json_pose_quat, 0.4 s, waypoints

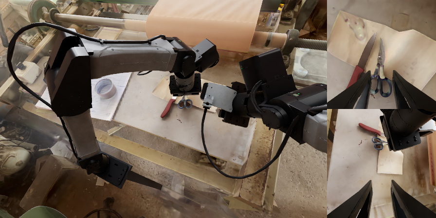R 295 -12 134, 31 55 -78, 91 5 40, 35. L 358 130 57, 25 15 -96, 38 -92 -4, 42. Camera 30 -38 571, 38 36 -85, 41 -89 -20
{"right": {"position": [0.295, -0.012, 0.134], "rotation": [0.058, -0.606, -0.722, -0.329], "gripper": 0.035}, "left": {"position": [0.358, 0.130, 0.057], "rotation": [0.050, -0.970, -0.191, -0.140], "gripper": 0.042}}

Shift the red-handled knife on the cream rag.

{"right": {"gripper": 0.036}, "left": {"position": [0.280, 0.188, 0.048], "rotation": [-0.043, -0.988, 0.045, -0.140]}}
